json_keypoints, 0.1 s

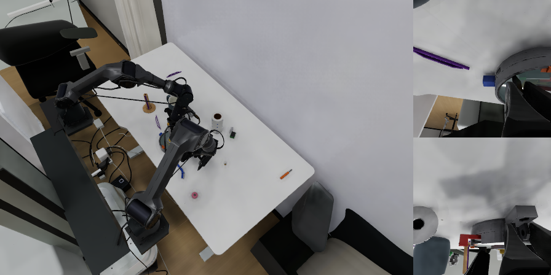R 307 -57 28, -19 64 -75, -96 -28 0, 22. L 322 61 54, -42 6 -91, 9 -99 -10, 13. Camera -2 -611 1095, 34 43 -84, 78 -62 0
{"right": {"points": [329.7, -133.6, 117.2, 327.5, -51.1, 27.6, 287.2, -63.0, 27.5]}, "left": {"points": [372.2, 53.9, 162.4, 323.7, 44.3, 51.8, 320.9, 77.3, 55.2]}}

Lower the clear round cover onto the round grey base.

{"right": {"points": [329.9, -133.6, 117.2, 317.0, -54.2, 27.6, 297.9, -59.9, 27.5]}, "left": {"points": [373.1, 51.1, 163.0, 324.7, 46.8, 52.8, 323.1, 66.7, 54.5]}}
